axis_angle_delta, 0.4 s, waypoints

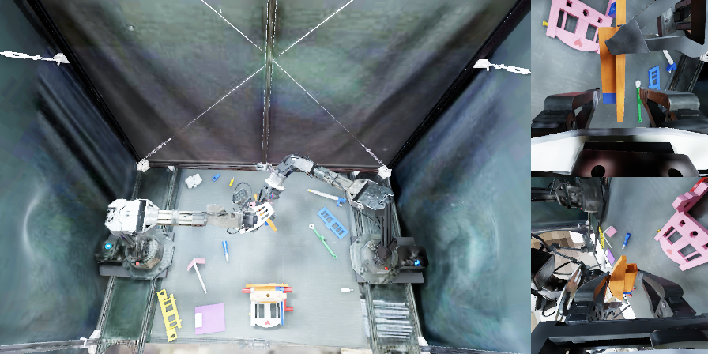R 163 11 180, -58 60 -56, 36 -42 -83, 51. L 105 -17 186, 36 -43 -83, 37 -75 55, 51. Camera -262 9 1215, 47 -1 -88, 2 -100 2

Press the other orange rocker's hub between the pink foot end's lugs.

right position: 0.0 0.0 0.0; gripper: 1.1
left position: -0.1 0.2 -0.5; rotation: 0.96 0.17 -0.23 0.4; gripper: 5.2
